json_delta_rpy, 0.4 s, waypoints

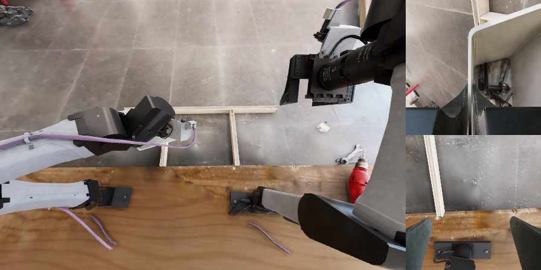R 272 -354 304, 48 1 -88, 0 -100 -1, 87. L 276 79 187, 67 -10 -74, -73 9 -68, 4. Camera 30 -103 618, 38 3 -92, 4 -100 -2

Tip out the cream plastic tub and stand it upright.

{"right": {"position": {"x": 0.0, "y": 0.0, "z": 0.1}}, "left": {"position": {"x": -9.1, "y": -30.1, "z": 15.0}, "rotation": {"roll": 18.6, "pitch": -12.5, "yaw": -6.8}, "grip": 0.00}}
